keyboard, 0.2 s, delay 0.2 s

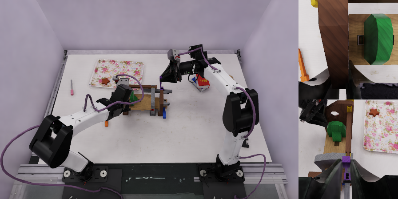R 64 737 578, -96 28 0, 0 1 100, 11. L -124 867 509, 3 70 71, 100 -1 -3, 14. Camera 952, 0 85 53, 100 0 0

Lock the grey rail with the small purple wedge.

R> f5 x11 L> x14
